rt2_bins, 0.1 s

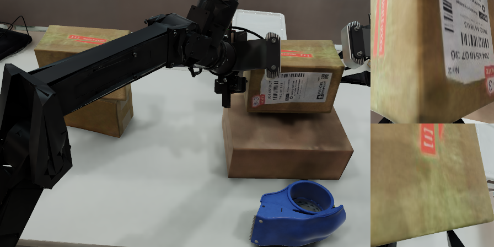R 518 -285 195, 41 60 -69, 84 4 54, 45. L 512 -92 186, 59 -54 -60, -72 -3 -69, 45. Camera -117 10 623, 73 1 -69, 5 -100 3

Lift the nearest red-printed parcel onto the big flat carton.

0 128 128 128 128 128 127 124 128 128 128 129 129 128 123
